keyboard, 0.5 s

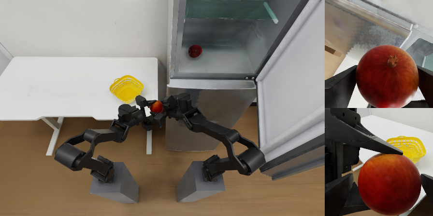R -8 709 460, -78 39 49, 57 11 82, 86. L -15 715 462, 76 17 62, -15 -89 42, 66. Camera 964, 2 84 54, 100 -3 0

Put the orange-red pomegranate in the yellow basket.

R> d16 r20 s10 e1 L> a17 r21 w10 q3 x7
